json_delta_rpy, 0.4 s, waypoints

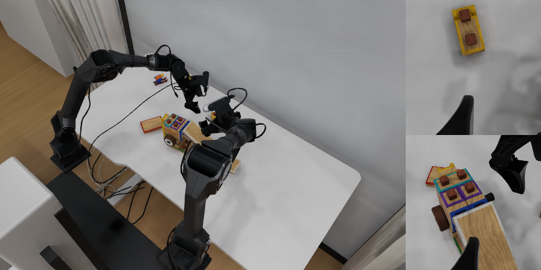R 359 -71 267, 22 78 -59, 96 -28 0, 77. L 468 88 153, 26 -30 -92, -80 -60 -3, 85. Camera -242 -561 1182, 46 40 -79, 66 -75 0

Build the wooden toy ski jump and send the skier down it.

{"right": {"rotation": {"roll": 0.0, "pitch": 0.0, "yaw": 0.1}}, "left": {"position": {"x": 71.9, "y": -18.6, "z": -76.9}, "rotation": {"roll": -6.5, "pitch": -2.8, "yaw": 13.3}}}
